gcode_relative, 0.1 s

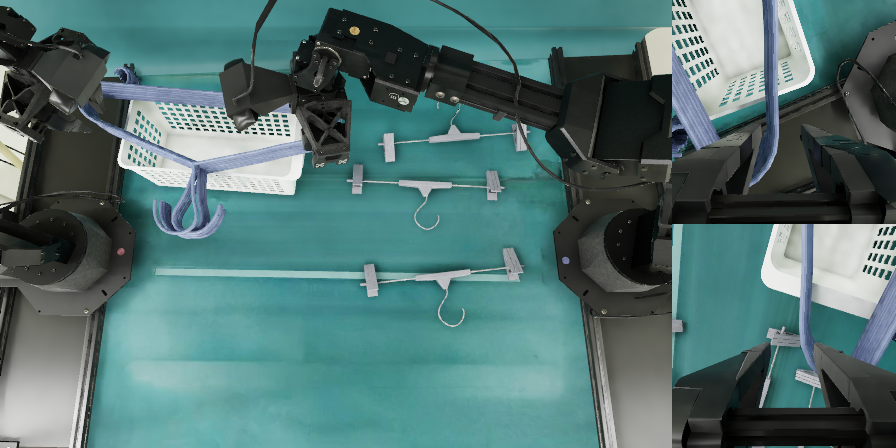R 144 44 207, -4 16 -99, 97 23 -1, 26. L 173 373 211, -9 -15 -98, -92 40 3, 26. Camera -144 5 799, 26 1 -97, 0 -100 -1

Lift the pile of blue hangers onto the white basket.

T1 G91 G1 X-0.1 Y-2.2 Z2.4 A0.0 B0.0 C0.0 S26.6
T2 G91 G1 X0.1 Y1.7 Z2.7 A0.0 B0.0 C0.0 S26.3
